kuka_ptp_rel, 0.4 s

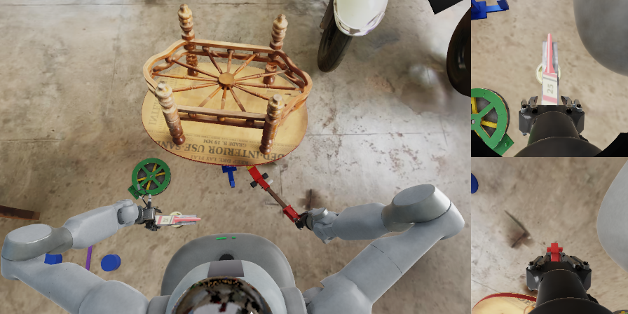R joints 43 39 -143 114 -84 -1 -19, 275 -310 155, 18 13 -97, -56 83 0, 20. L joints 1 -26 90 -89 -20 11 24, 282 321 66, 1 -22 -97, -100 -1 0, 64. Camera 149 -5 1426, 31 -3 -95, -1 -100 2

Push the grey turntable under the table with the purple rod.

R: GRIP(7.6)
L: PTP_REL {A1 -4.68, A2 8.71, A3 -0.22, A4 -2.84, A5 -2.73, A6 -3.07, A7 9.39}
L: GRIP(40.5)
